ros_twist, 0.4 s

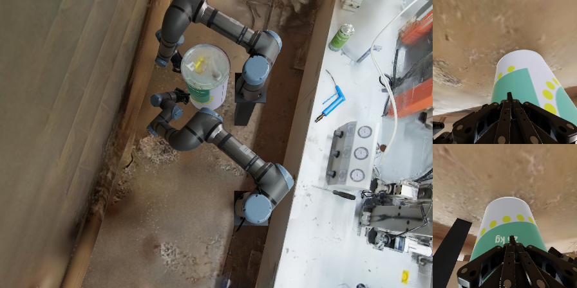R -363 409 -399, 52 41 -75, -61 79 1, 0. L -386 552 -392, 42 -49 -76, 74 67 -2, 0. Camera -165 -284 1435, 0 20 -98, 100 2 0

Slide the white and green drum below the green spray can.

right_twist: {linear: {x: 0.005, y: 0.001, z: 0.001}, angular: {x: 0.00, y: -0.01, z: 0.00}}
right_gripper: {position: 0.000}
left_twist: {linear: {x: 0.006, y: 0.001, z: 0.002}, angular: {x: 0.00, y: 0.00, z: 0.00}}
left_gripper: {position: 0.000}
